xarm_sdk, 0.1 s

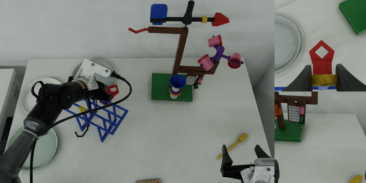R 190 -295 212, 94 -2 -34, -1 -100 2, 87. L 400 123 231, 57 -33 -75, -49 -87 1, 22. Camera -12 5 912, 50 0 -87, 0 -100 0
right.set_servo_cartesian([190.4, -295.0, 212.3, 176.0, -70.3, 3.1])
right.set_gripper_position(838)
left.set_servo_cartesian([400.3, 123.1, 230.5, 178.9, -41.5, -28.5])
left.set_gripper_position(211)

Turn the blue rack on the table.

right.set_servo_cartesian([190.3, -294.9, 212.2, 176.1, -70.3, 3.0])
right.set_gripper_position(847)
left.set_servo_cartesian([410.2, 125.0, 238.6, 178.4, -39.1, -17.8])
left.set_gripper_position(109)
